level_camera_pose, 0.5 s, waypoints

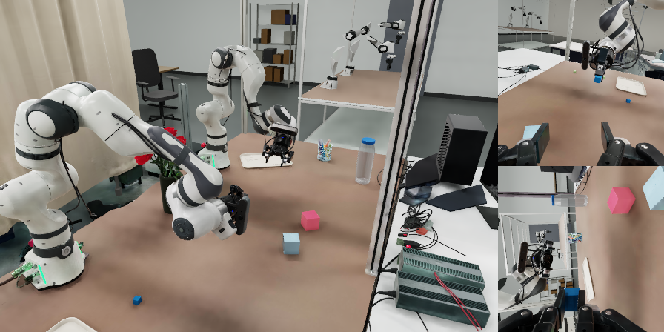R -21 614 1074, 45 22 86, -12 97 -19, 19. L 109 588 1338, -28 23 -93, -96 -17 24, 62. Camera 862, 0 41 91, 100 0 0
R495654518545522586488597481019 L527647584472523407404483524062

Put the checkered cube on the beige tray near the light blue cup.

R506655538545503589498600498000 L518653564458503409409498542056
